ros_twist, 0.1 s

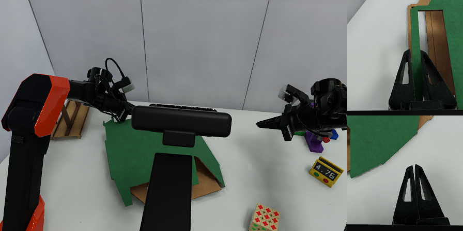R 376 -228 153, 31 81 -50, 94 -35 0, 0. L 474 171 83, 38 -75 -54, -89 -45 0, 9. Camera -154 -37 593, 77 10 -63, 13 -99 0

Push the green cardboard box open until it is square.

right_twist: {linear: {x: 0.000, y: 0.000, z: 0.000}, angular: {x: 0.00, y: 0.00, z: 0.00}}
right_gripper: {position: 0.000}
left_twist: {linear: {x: 0.001, y: 0.014, z: -0.009}, angular: {x: 0.01, y: 0.02, z: 0.03}}
left_gripper: {position: 0.026}
